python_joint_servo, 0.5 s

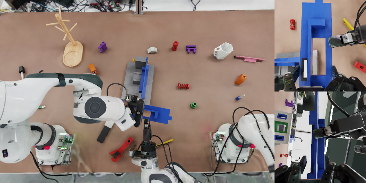R joints -2 -83 115 -119 -26 109 27, 59 -25 219, 96 4 28, -29 18 94, 46. L joints -75 -12 -4 -152 20 164 8, 110 30 222, 20 -38 -90, -94 19 -28, 75. Camera -86 22 1039, 34 0 -94, -1 -100 0
right.servo_j([-0.036, -1.443, 2.008, -2.075, -0.459, 1.906, 0.468])
right.gripper.move(0.046)
left.servo_j([-1.303, -0.214, -0.062, -2.660, 0.345, 2.855, 0.146])
left.gripper.move(0.075)

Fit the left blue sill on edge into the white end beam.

right.servo_j([-0.048, -1.432, 2.003, -2.090, -0.482, 1.944, 0.502])
right.gripper.move(0.034)
left.servo_j([-1.306, -0.211, -0.061, -2.658, 0.342, 2.854, 0.146])
left.gripper.move(0.035)
